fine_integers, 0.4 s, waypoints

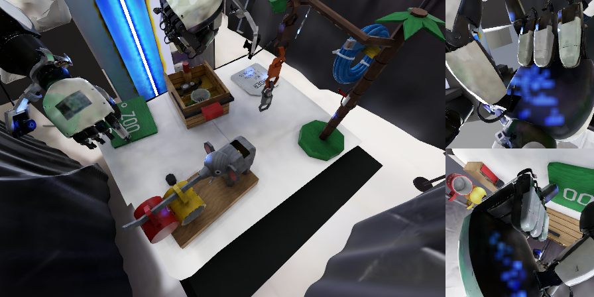R 294 -193 25, -11 47 -87, -99 4 15, 42, tips 13 105 79, 15 37 83, 15 73 13, 34 72 4, 50 73 -9. L 269 32 129, -74 2 -67, -7 -100 5, 34, tips 35 -105 68, 35 -44 70, 19 -73 9, 32 -72 -5, 47 -70 -19. Camera 668 -182 402, -41 33 -85, 60 80 2
29442,-19349,2505,-19176,20693,6395,4217,1305,10510,7869,1536,3703,8314,1490,7319,1255,3416,7180,368,5023,7327,-890,26942,3231,12943,28564,-1368,-12664,3358,3531,-10473,6766,3452,-4392,7003,1874,-7255,927,3161,-7160,-467,4665,-7028,-1864

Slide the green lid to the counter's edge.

30044,-19240,2911,-19269,20786,6699,4837,1313,10470,7864,1540,3767,8302,1489,7318,1255,3416,7180,368,5020,7325,-898,26931,3236,12935,28562,-1371,-12670,3041,3525,-10520,6775,3452,-4352,7015,1874,-7255,927,3161,-7160,-467,4665,-7028,-1865
